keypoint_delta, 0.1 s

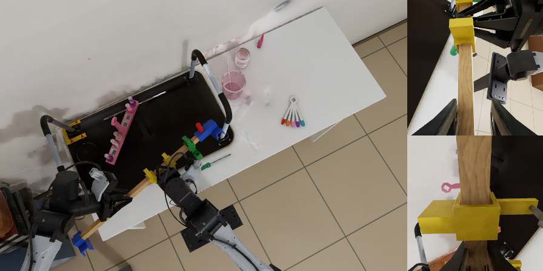R -129 1044 171, -56 52 64, 36 85 -39, 16. L -231 1021 90, 78 58 25, 56 -47 -68, 33. Camera 1249, 0 97 26, 100 0 0

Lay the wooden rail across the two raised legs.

R501494499504504497491478511 L499507497500502494493508498
